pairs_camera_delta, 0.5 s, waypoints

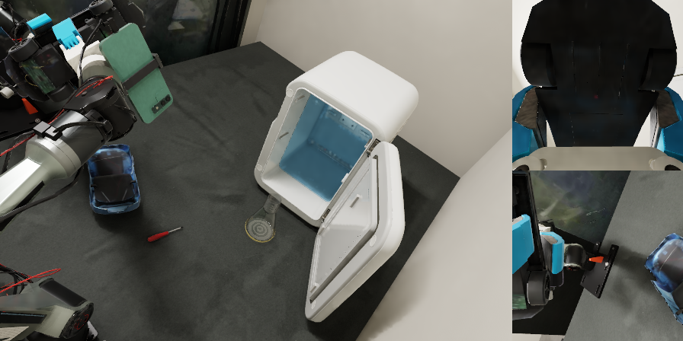R -331 -229 670, -50 -47 73, 33 67 66, 79. L -355 -210 668, 64 38 -67, 30 68 67, 129. Camera 786, 27 -67 -69

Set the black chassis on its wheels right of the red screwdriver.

R: position x=+1 y=-2 z=+2 rotation rx=+0.3 ry=+1.0 rz=-0.3 grip=-1 | L: position x=+0 y=+0 z=+0 rotation rx=+0.0 ry=+0.0 rz=-0.1 grip=-39
